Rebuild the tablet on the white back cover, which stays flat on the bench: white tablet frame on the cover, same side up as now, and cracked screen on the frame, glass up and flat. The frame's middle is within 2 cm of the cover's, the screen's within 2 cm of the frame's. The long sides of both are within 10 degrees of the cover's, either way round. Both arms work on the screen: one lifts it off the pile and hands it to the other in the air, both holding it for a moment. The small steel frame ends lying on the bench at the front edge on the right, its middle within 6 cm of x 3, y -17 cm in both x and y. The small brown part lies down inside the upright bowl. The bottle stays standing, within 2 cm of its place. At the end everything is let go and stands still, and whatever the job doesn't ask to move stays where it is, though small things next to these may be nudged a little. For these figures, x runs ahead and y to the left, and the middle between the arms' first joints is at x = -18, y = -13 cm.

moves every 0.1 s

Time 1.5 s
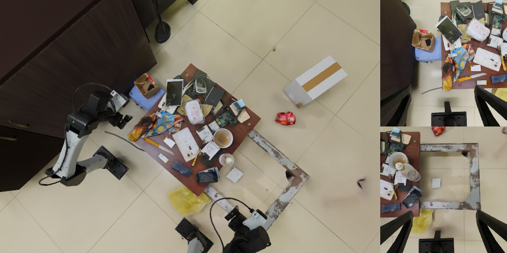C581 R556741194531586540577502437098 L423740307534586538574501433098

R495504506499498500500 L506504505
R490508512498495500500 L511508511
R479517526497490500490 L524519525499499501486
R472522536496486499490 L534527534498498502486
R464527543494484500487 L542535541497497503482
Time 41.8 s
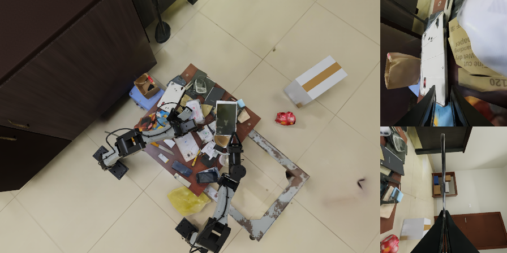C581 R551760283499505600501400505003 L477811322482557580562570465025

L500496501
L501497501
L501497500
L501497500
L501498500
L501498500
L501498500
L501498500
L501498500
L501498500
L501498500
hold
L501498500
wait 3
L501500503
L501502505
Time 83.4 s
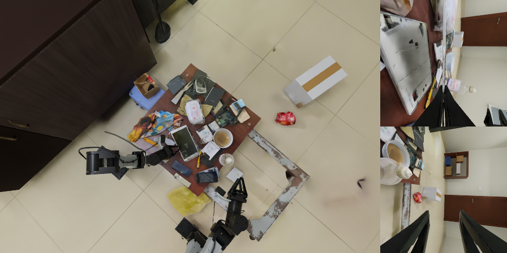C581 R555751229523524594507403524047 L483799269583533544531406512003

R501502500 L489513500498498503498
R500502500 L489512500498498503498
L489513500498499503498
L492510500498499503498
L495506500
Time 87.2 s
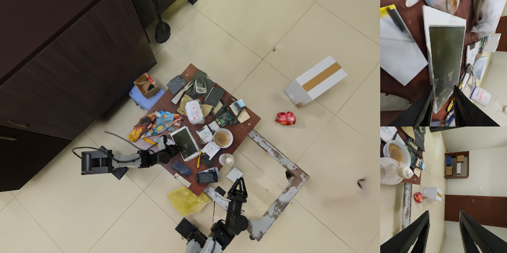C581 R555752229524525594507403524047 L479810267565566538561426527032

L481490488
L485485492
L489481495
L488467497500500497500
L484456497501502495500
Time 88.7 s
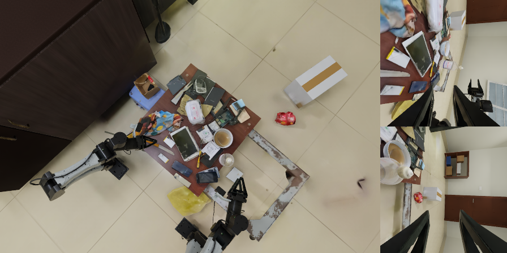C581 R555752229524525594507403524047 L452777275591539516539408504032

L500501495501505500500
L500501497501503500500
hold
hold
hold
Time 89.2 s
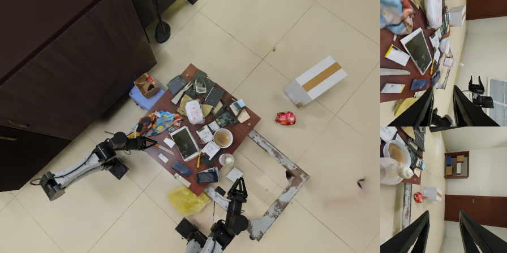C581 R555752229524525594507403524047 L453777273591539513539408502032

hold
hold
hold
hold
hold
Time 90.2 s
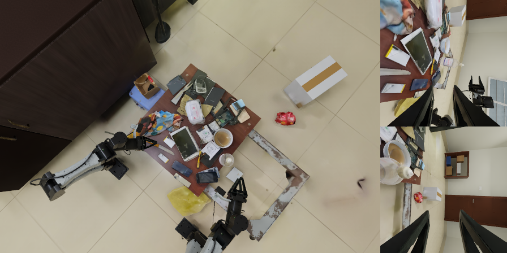C581 R555752229524525594507403524047 L453777273591539513539408502032

hold
hold
hold
hold
hold
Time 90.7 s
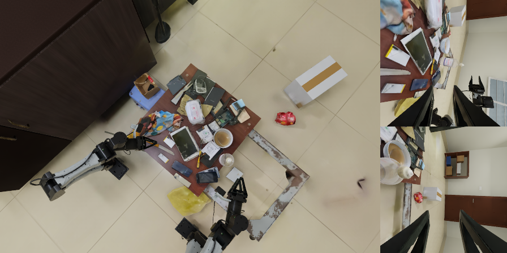C581 R555752229524525594507403524047 L453777273591539513539408502032

done
